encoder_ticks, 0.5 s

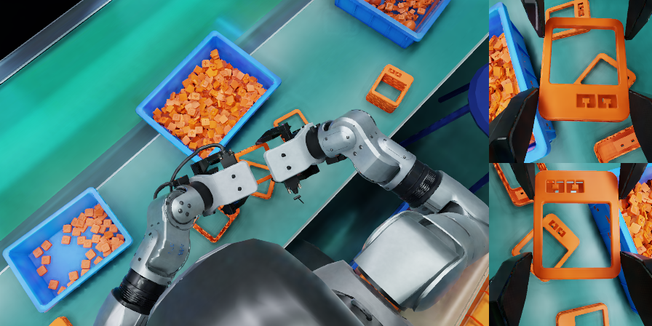R joints 6 -40 -9 -29 -14 13 64, 213 -180 120, 43 48 -76, 90 -29 33, 63. L joints -59 20 -60 -2 -2 32 -43, 231 -123 118, 1 -74 -67, -90 28 -33, 63. Camera 92 -10 776, 21 -20 -96, -68 -74 0
2119,1588,1947,1715,1893,2194,2774,63,1378,2276,1362,2027,2020,2408,1563,63

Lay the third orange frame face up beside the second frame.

2121,1589,1946,1712,1892,2195,2775,81,1378,2274,1361,2026,2020,2411,1565,53
